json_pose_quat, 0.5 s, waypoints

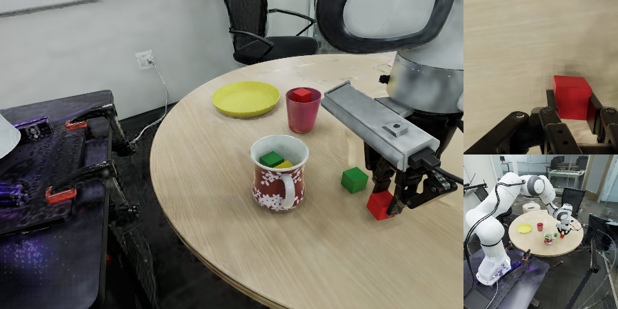R 593 -274 38, -4 1 -100, 2 100 1, 30. Camera 306 -496 375, 20 77 -61, 95 -31 -9
{"arm": {"position": [0.593, -0.274, 0.038], "rotation": [0.019, -0.009, -1.000, -0.006], "gripper": 0.030}}

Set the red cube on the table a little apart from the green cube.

{"arm": {"position": [0.599, -0.280, 0.037], "rotation": [0.005, -0.001, -1.000, -0.001], "gripper": 0.000}}
